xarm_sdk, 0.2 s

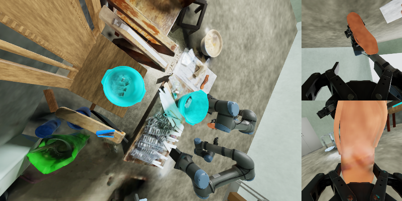R -552 -170 222, 66 73 -14, 67 -67 -32, 80. L -469 -24 418, -61 -73 -30, 73 -67 15, 88. Camera 928 -11 1202, -42 -7 -91, -80 -44 40
right.set_servo_cartesian([-551.6, -170.0, 221.9, -113.7, -69.7, -19.7])
right.set_gripper_position(779)
left.set_servo_cartesian([-468.9, -24.3, 417.7, 154.1, 70.3, 22.7])
left.set_gripper_position(850)

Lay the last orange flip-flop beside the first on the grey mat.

right.set_servo_cartesian([-555.8, -221.1, 225.4, -114.9, -52.6, -20.3])
right.set_gripper_position(384)
left.set_servo_cartesian([-468.9, -24.3, 417.9, 154.1, 70.3, 22.7])
